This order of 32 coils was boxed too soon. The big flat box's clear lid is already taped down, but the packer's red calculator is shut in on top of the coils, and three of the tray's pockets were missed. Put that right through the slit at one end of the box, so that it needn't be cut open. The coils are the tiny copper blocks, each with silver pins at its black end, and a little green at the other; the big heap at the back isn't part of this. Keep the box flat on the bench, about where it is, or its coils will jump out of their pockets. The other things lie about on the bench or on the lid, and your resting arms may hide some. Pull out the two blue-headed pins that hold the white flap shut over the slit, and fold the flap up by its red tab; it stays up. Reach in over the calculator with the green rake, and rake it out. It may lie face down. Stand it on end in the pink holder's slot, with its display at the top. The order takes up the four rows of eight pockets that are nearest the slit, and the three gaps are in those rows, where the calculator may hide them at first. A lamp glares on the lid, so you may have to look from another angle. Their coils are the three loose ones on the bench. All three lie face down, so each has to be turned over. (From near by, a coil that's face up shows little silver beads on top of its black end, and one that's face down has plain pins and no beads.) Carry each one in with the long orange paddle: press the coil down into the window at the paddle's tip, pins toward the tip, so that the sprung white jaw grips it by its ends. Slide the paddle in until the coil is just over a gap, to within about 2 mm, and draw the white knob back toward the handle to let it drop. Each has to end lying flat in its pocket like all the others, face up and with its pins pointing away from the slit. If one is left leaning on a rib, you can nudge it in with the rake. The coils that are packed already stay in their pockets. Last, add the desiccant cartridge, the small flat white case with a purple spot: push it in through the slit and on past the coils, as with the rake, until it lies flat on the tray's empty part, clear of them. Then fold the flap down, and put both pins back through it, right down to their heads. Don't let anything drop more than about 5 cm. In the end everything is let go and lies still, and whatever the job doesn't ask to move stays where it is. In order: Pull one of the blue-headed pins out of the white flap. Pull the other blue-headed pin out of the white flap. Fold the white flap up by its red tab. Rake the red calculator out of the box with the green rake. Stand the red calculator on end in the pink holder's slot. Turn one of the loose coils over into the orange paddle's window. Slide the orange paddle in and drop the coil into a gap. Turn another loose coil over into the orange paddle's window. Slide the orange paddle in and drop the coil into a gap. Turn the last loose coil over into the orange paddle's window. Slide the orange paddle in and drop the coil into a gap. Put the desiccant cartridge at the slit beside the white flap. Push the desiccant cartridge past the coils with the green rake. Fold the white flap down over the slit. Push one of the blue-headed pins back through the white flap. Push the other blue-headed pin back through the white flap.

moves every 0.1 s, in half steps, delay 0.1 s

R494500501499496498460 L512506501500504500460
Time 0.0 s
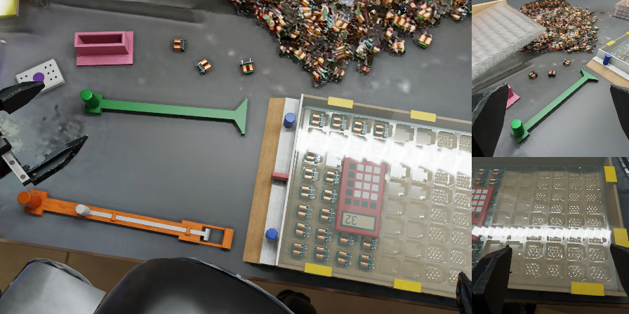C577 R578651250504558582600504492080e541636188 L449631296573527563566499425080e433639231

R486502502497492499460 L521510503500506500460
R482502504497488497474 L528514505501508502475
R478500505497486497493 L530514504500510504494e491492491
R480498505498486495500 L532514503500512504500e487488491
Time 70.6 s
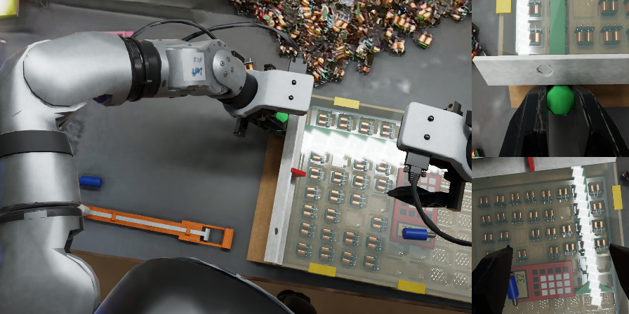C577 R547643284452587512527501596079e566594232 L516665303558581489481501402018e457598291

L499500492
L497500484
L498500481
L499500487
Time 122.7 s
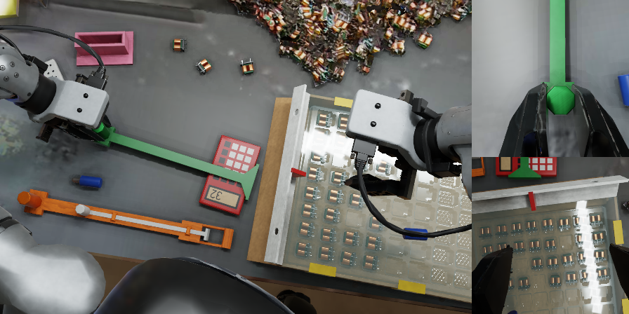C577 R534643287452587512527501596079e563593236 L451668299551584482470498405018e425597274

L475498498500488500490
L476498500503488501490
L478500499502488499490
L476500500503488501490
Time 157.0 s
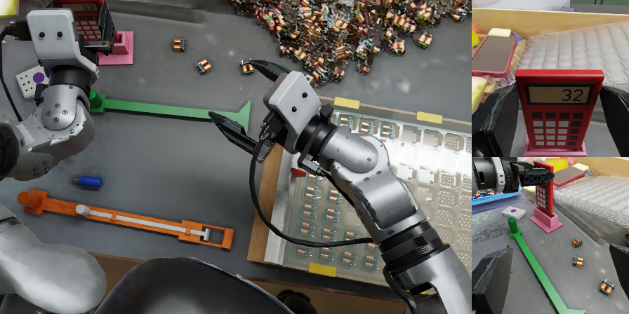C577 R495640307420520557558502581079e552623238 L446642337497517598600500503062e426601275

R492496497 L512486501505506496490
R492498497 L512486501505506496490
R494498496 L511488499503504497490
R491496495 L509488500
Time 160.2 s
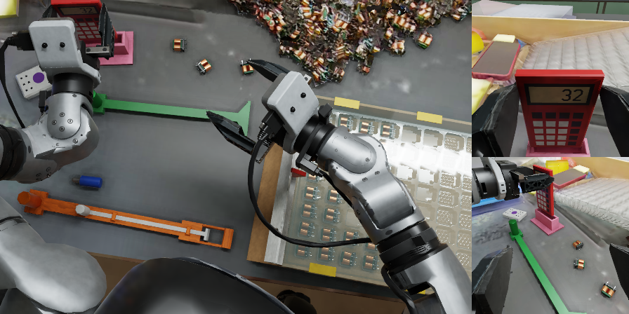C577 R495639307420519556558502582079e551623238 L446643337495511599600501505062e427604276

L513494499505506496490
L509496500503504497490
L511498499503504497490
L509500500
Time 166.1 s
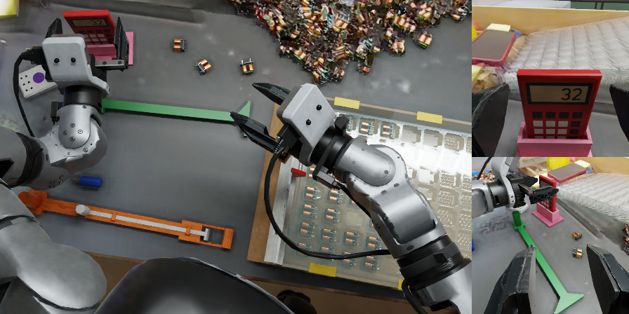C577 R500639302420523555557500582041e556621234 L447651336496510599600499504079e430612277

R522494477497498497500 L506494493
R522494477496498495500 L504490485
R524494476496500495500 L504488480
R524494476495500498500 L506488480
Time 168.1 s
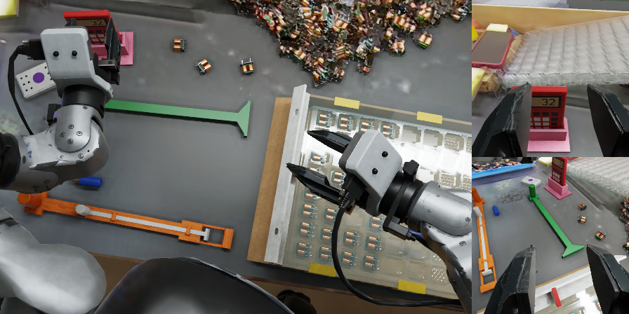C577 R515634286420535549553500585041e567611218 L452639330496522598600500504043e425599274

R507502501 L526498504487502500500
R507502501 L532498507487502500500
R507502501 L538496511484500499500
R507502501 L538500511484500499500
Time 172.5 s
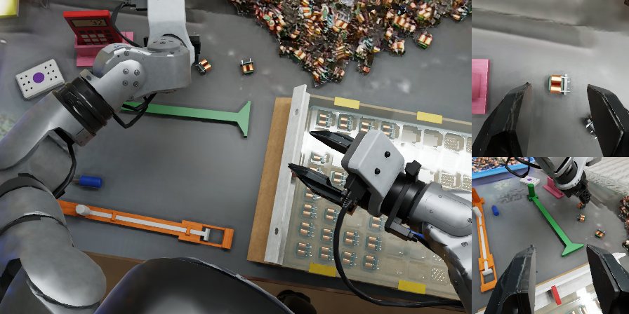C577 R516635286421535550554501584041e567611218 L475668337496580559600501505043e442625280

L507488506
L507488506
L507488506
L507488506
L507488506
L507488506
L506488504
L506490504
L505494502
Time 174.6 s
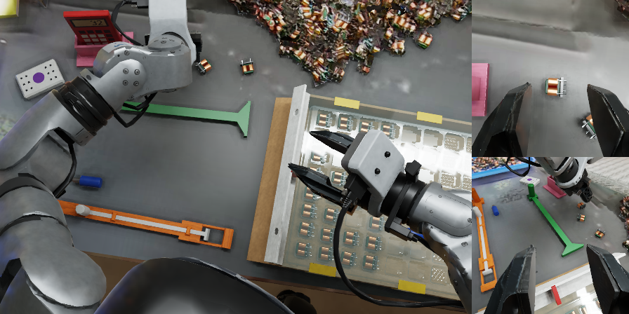C577 R516635286421535550554501584041e567611218 L476666337497579561600501504042e443625280

L497518508498506501500
L495520504499506503500
L495518504501506502500e506514495
L498516505e508514494
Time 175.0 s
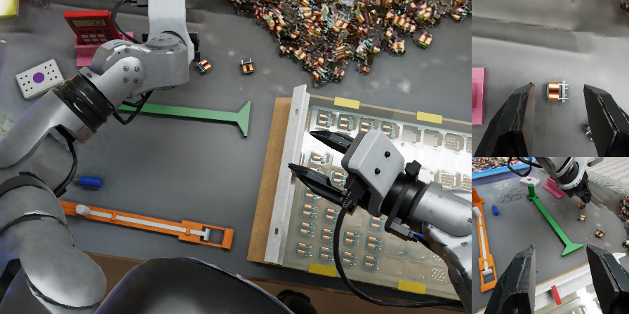C577 R516635286421535550554501584041e567611218 L476669338499580560600500501038e443625280

L494514505498504501500
L491510504
L496510502
L496510502
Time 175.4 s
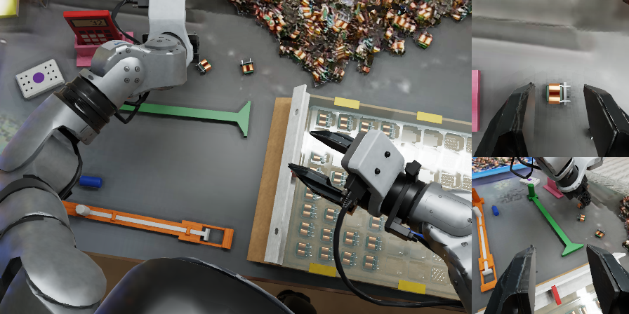C577 R516635286421535550554501584041e567611218 L476671339501580560600500499038e444626280

L498514501
L500516500
L499516498
L499514498
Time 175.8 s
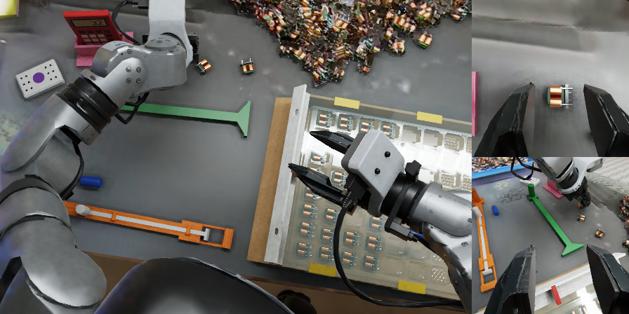C577 R516635286421535550554501584041e567611218 L475672339501580560600500499038e444626280

L499514498
L497516499
L497518497
L497514497
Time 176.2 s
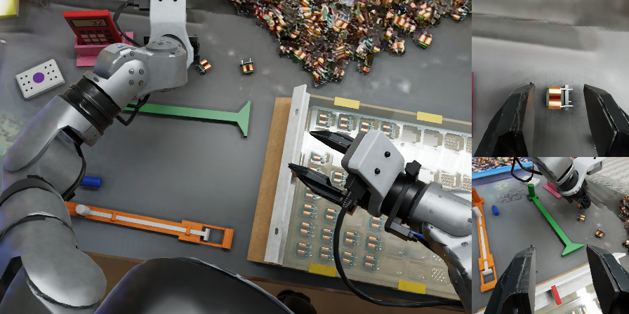C577 R516635286421535550554501584041e567611218 L476674340501580560600500499038e445627280

L498510496501502502477
L498510495499502503477
L498508495499500503487
L498508496498500501494
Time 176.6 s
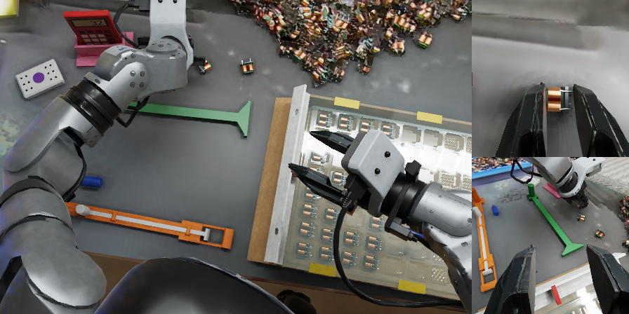C577 R516635286421535550554501584041e567611218 L475674340501579561600500498021e445627279

L500508496498500501494
L500508496498502501494
L498508496498502501504
L498508496
L498508495
L498508495
L498508495
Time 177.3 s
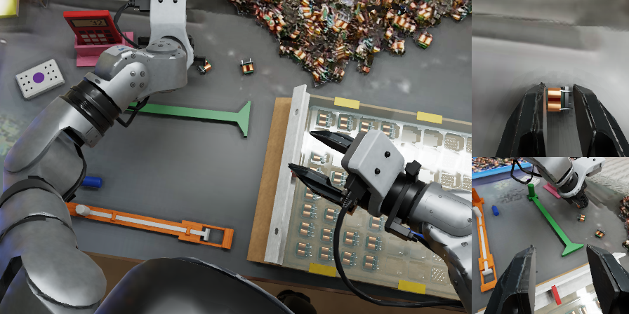C577 R516635286421535550554501584041e567611218 L476674340501579561600500498021e445627279

L498508495
L498508495
L498506495
L498506495
L498506495
L498506496
L498506496
L498506496
R502496499496498506500 L498494495
R503492501491498513500 L499482494
R501490502489496518500 L504472494502502499500
R499486503489496520500 L507462497
R499486503492496517500 L506468499
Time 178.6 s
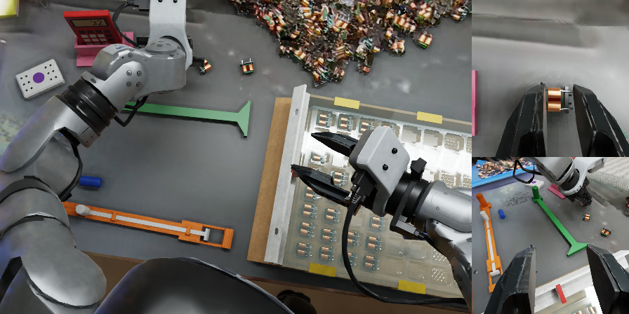C577 R517635285418533547552510585041e567611219 L475672339501579561600502497021e443626279

R500484504490496518500 L510470493508508494500
R498482505488494521500 L512472488514514492500
R498480505487494524500 L520466486518520487500
R500484504489496520500 L523468492517516488500e483510481
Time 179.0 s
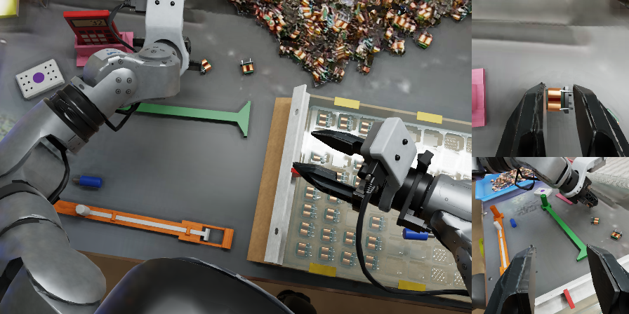C577 R517633285414527543548521585041e566612220 L476669336506577563600500491021e440626277

R501482502489496520500 L519468494517514490500e483510481
R499480503488496521500 L516466493519516489500
R500478504487494524500 L517464490522518490500
R500482504489496520500 L515466493520514491500
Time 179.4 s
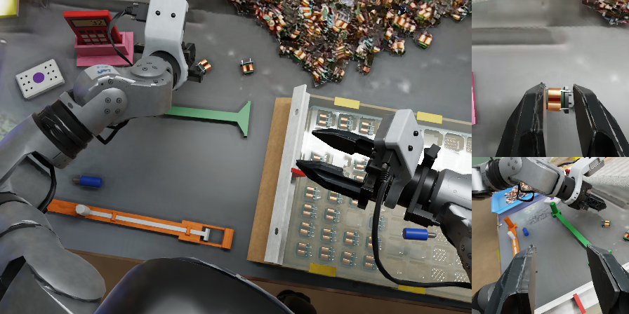C577 R517631285410520539543533584041e566613222 L479665333517571568598496480021e436627274

R500484504489496520500 L516466493519514489500
R499482503488496521500 L516466491519516489500
R499480503487494524500 L519464489521518488500
R499482503489494520500 L515468493520514491500
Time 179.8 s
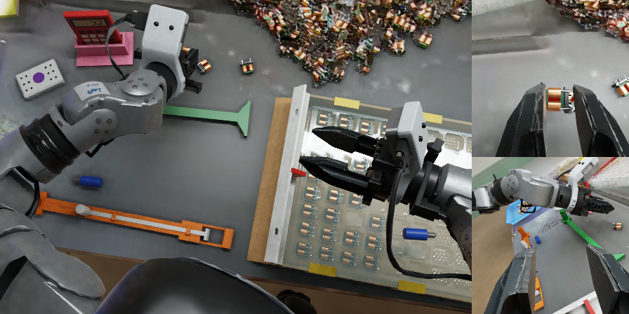C577 R517630286407512536537545581041e565614224 L481662330527564572595493470021e432627271

R499482503489494520500 L515468493520514491500
R499482503488494521500 L516466491520516491500
R499480503485494525500 L516464486521518488500
R499484503488496521500 L514468492517514490500
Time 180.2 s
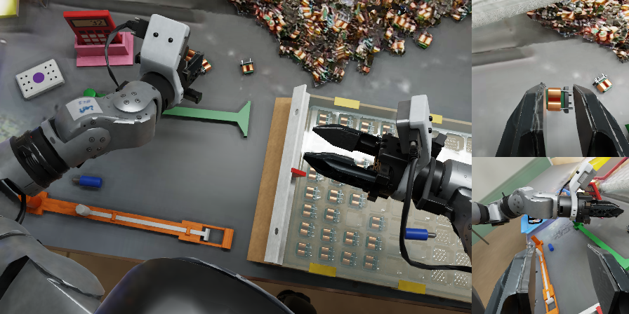C577 R518628286406504533529555578041e564614226 L484658327538555574591492460021e428626268

R498484501488496521500 L514466492519514489500
R498484501486494522500 L515464489522516490500
R498482501485492525500 L515464484522518490500
R499484503489494520500 L514468492518514492500
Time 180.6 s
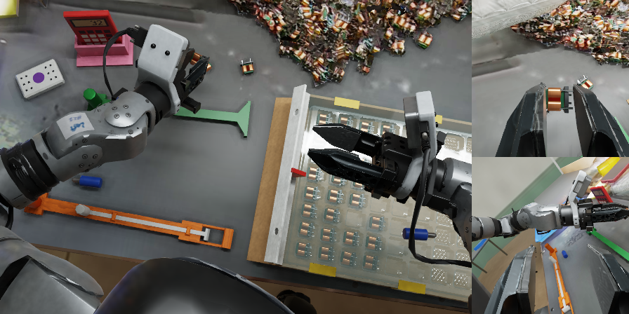C577 R518626286405495531520564574041e563615228 L486655324548547574586491450021e426625265

R499486503489494520500 L514468492518514492500
R499484503488494521500 L512468488520516491500
R499482503485494525500 L514466483522518490500
R498484501487494519500 L512468488519514489500
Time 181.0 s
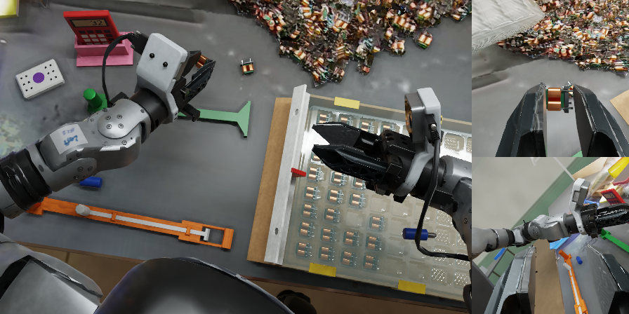C577 R518624286405486529510572569041e562616230 L489651322557538573580492441021e424624262

R498484501487494519500 L513468490519514489500
R498482501488492521500 L514468487520516491500
R498482501485492525500 L514468483520518491500
R499484503489494520500 L511474486516514493500
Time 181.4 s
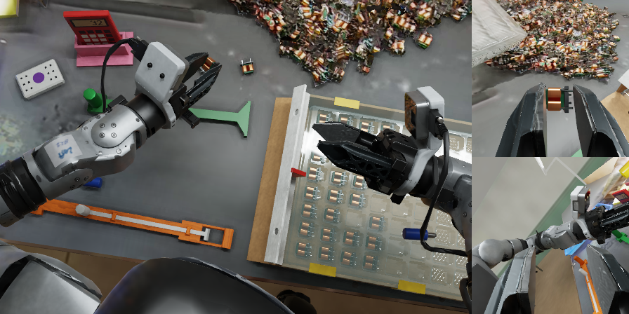C577 R519622286407477528500578563041e561616231 L491647319566527570574495433021e423624260

R499484503488494521500 L511472486517514490500e497508484
R499484503486494522500 L512470483519516489500
R498482501485494525500 L511470482520518491500
R498484501489494520500e488512508 L508476488517514494500
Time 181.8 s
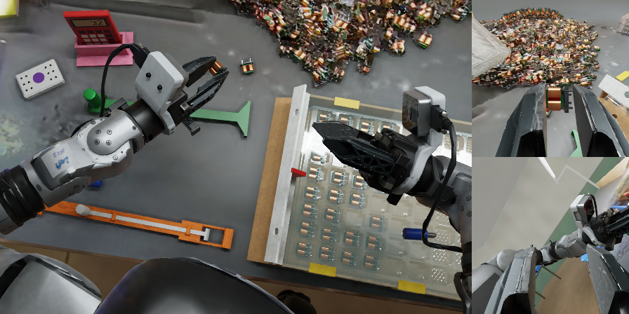C577 R519620287410468529489582556041e559617233 L494643316574517565566497425021e422625258

R496488502494496511500e490512507 L509476485516514493500
R498496501 L510476482517516490500
L512474479519518489500
R496498500 L509480485515514493500
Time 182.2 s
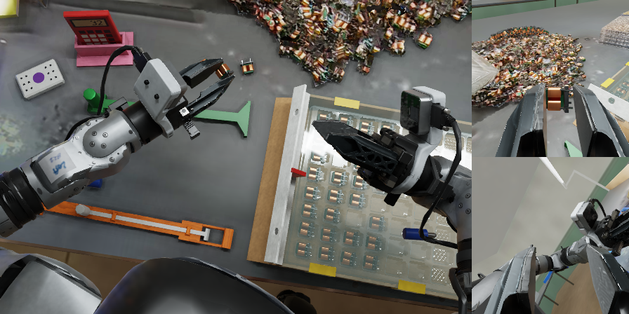C577 R519619287412463529483583553041e558618233 L496639313581508558558502419021e422626257

R496498500 L510480482515514493500
R496498500 L511478480516516493500
R496498500 L512474477519520489500
R496498500 L510480482516516491500
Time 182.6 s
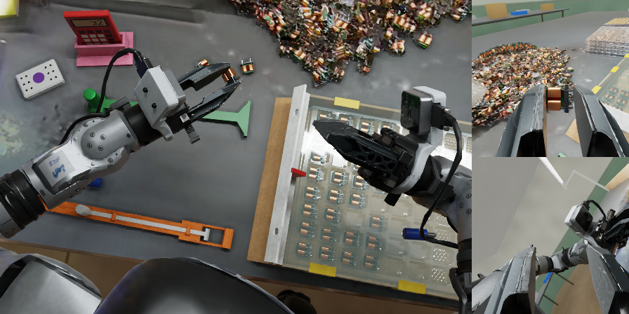C577 R519619287412463529483583553041e558618233 L498636309587499550550508414021e423627257

R496498500 L510478484516514491500
R496498500 L511476482516516491500
R496498500 L514474478517518490500
R496500500 L510480482514516492500
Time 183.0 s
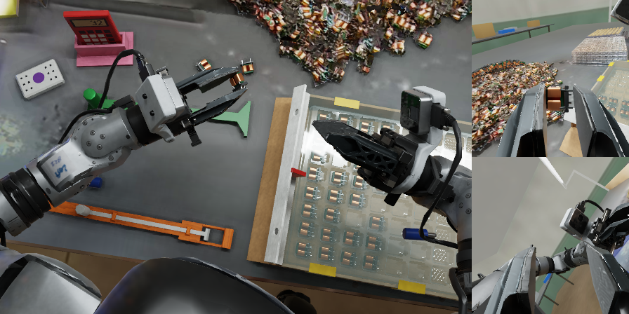C577 R519619287412463529483583553041e558618233 L501633306591491540541513410021e424628257

L509480481515516493500
L511476480516516491500
L513474476519518489500e516518501
L511480482514514492500
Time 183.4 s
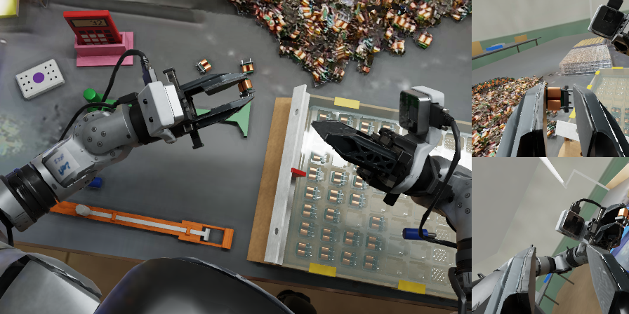C577 R519619287411463529482583552041e558618234 L503629303594484529532520407021e426629258

L508480483515514493500
L510476482518516492500
L512472479519518489500
L509480481514514492500
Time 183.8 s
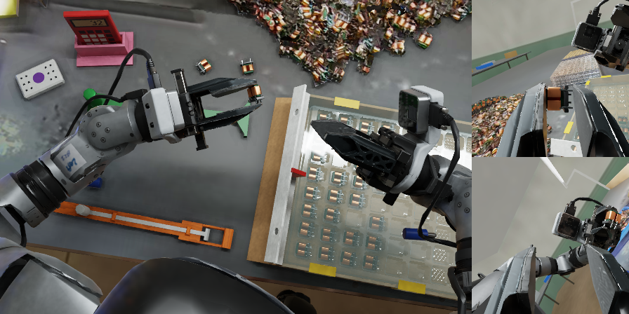C577 R519619287411463528482583553041e558618234 L505626299596477517523528407021e428632259

L509482481514516492500
L509480481514516492500
L511478480515518489500
L509482481514516492500
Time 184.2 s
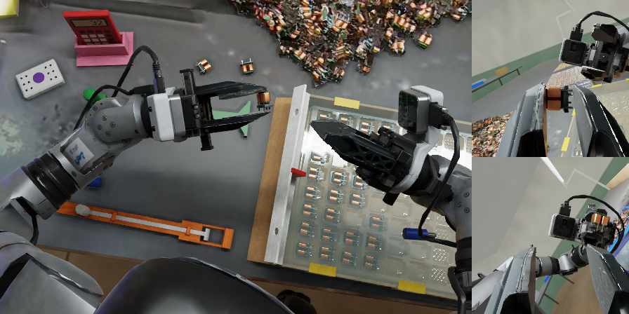C577 R519619287411463528482583553041e558618234 L508623296596472505515536408021e431633262

L508482483511514491500
L506482484510512493500
L507482486509512491500
L506484489507510492500
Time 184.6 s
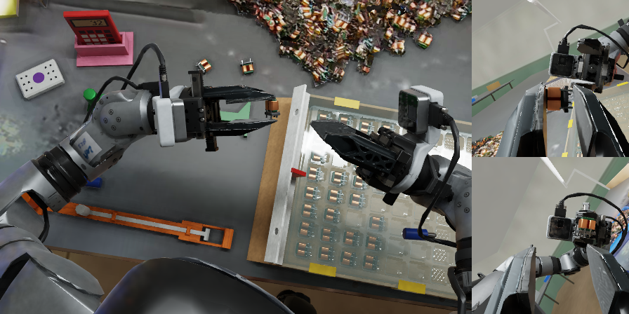C577 R519619287411463528482583553041e558618234 L509620293595469494508543410021e433634264

L505484491507508492500
L504486489506508493500
L503486492506508493500
L501488493504506494500
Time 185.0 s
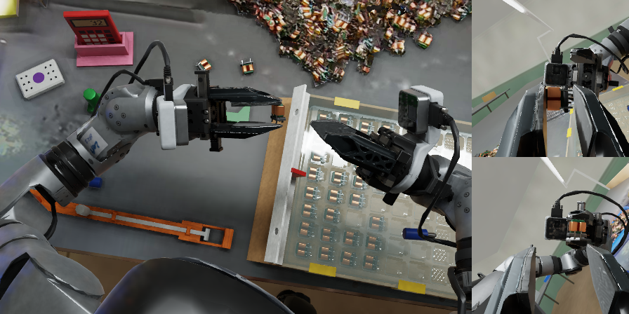C577 R519619287411463528482583553041e558618234 L511618291594468487504547412021e435634265

L502486495504506494500
L504486494503506492500
L504484494503508492500
L501486493504506494500
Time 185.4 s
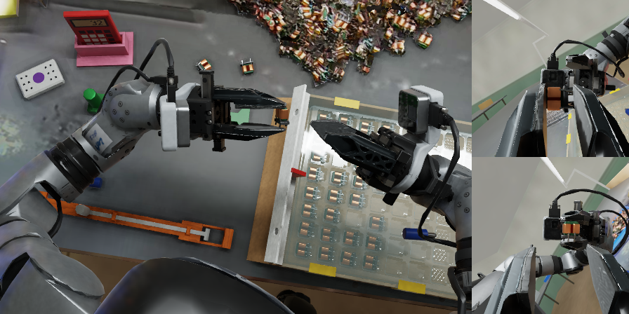C577 R519619287411463528482583553041e558618234 L511617289592467482501550413021e436634266

L501486493504506494500
L501486493506506493500
L504484494506508493500
L504486494503508492500
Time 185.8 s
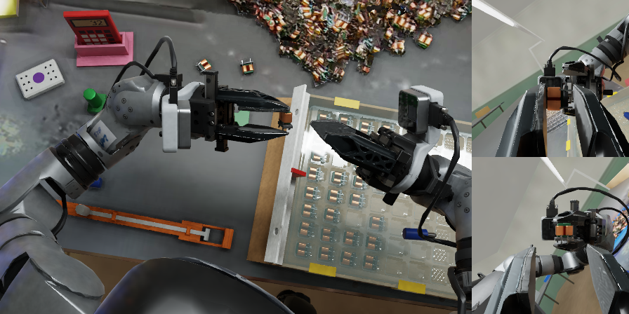C577 R519619287411463528482583553041e558618234 L512616288591466477498553415021e438635267

L504486494503506492500
L500488496501504493500
L499490498
L498492501
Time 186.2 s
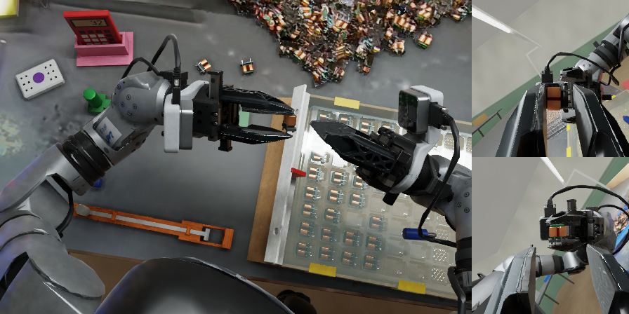C577 R519619287411463528482583553041e558618234 L513615287590465473497555417021e439635268

L498492501
L498492501
L498492501
L498492501
L498492501
L500494500
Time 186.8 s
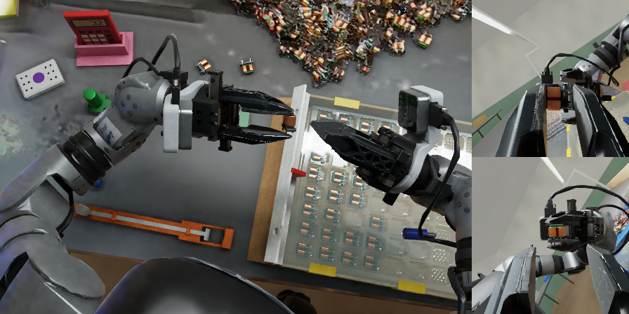C577 R519619287411463528482583553041e558618234 L513615287589464473497555417021e439635268

L500494500
L500494500
L500494500
L498494501
L498496501
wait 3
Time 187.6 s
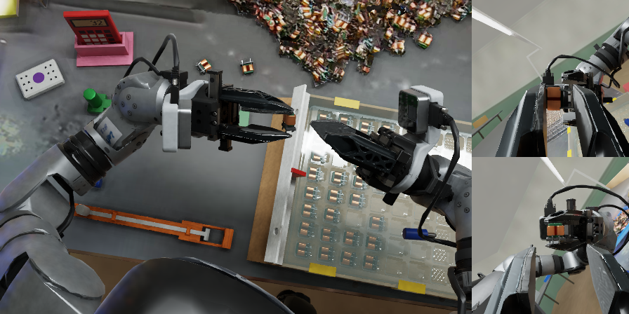C577 R519619287411463528482583553041e558618234 L513614287589463473497555416021e440635268

hold
R487494501503500501492
R477490502503500501492
R472484502
R480484500
R485486500
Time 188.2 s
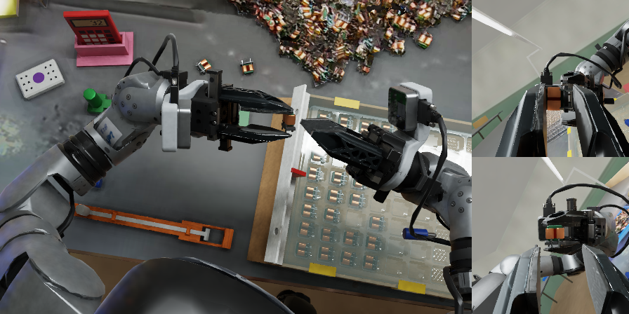C577 R515618287411464528483583553033e558619234 L513614287589463473497555416021e440635268

R486488502
R486490502
R486490502
R486488502e489516501
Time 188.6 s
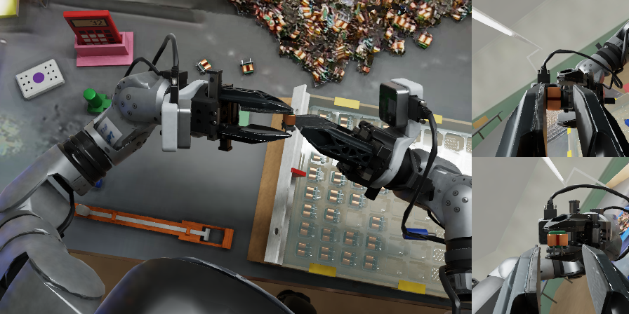C577 R512617288411464527483583554033e557620234 L513614287589463473497555416021e440635268

R490490502e489516501
R497496499
R502498499
hold
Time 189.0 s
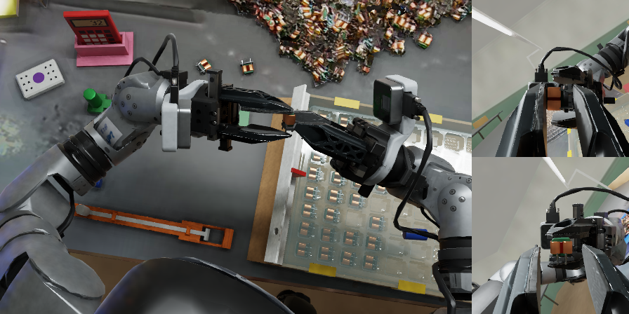C577 R511615288411463528482582554033e556621234 L513614287589463473497555416021e440635268

hold
R499500498503500501477
R499500498503500501477
R499500498503500501487
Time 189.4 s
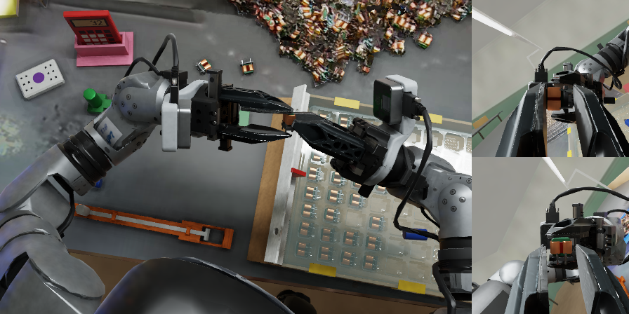C577 R511615288411463528482582554020e556621234 L513614287589463473497555416021e440635268

R501498497501500502492
R502498499501500502493
R502498499501500502493
hold
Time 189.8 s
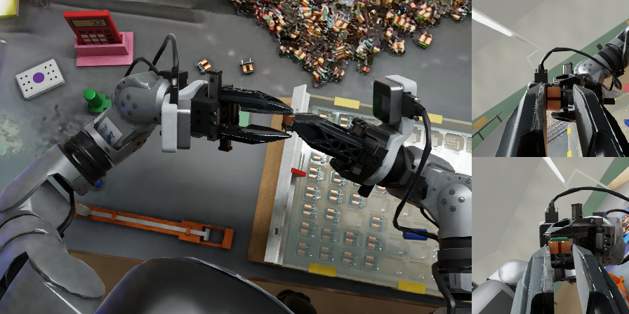C577 R511615288411463527483582554018e556622234 L513614287589463473497555417021e440635269

hold
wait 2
L501500502500500500522
L501498502500500500522
L500500500501500502513
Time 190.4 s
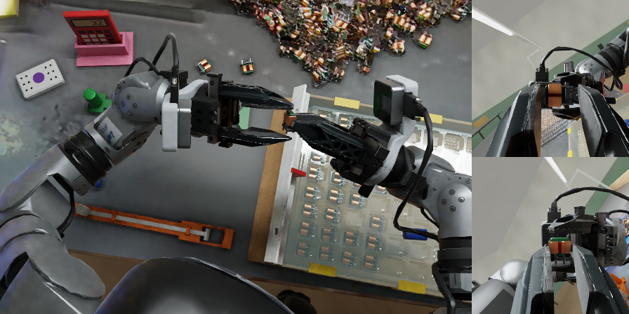C577 R511615288412462527482582555018e556622234 L513614287589463473498555416034e440635269

hold
L500500496
L499500494
L500500496
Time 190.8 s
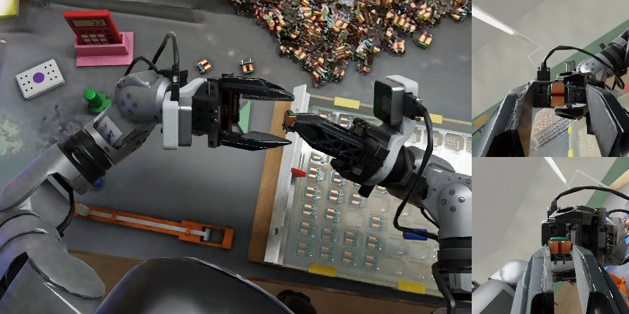C577 R511615288412462527482582555018e556622234 L513614288589463474498554416041e440635269

L488506499
L478512501
L469514505
L468514506
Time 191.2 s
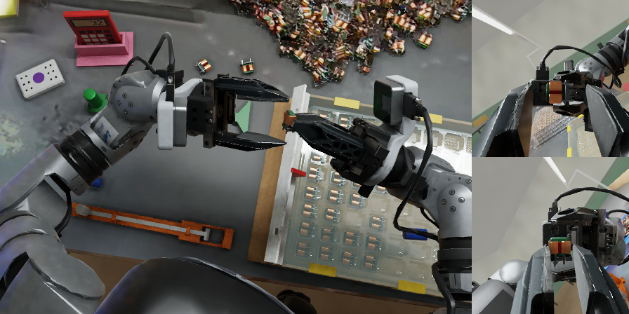C577 R511615288411462527482582555018e556622234 L511615288589463473497554416041e439635268

L466514507
R497506499502498495490 L466516502500500504500
R496510500504496489490 L467516500501498511500
R493514499506496484490 L467516495500498515500
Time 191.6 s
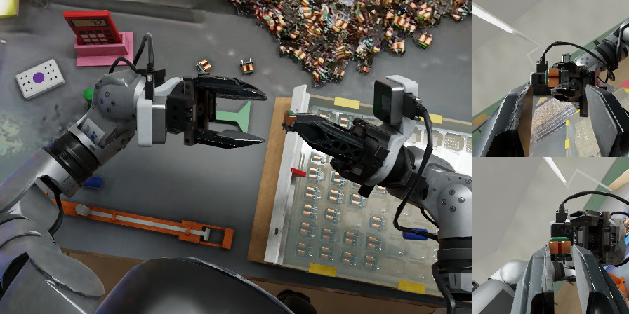C577 R511615288411463527483582555018e556621234 L505617289590465474497554416041e436634267

R491516500508494483490 L470514492500498515500
R493516499508494483490 L470514492498498514500
R496514500507496486490 L475510494499498512500
R493516499507496486490 L473510495499498512500
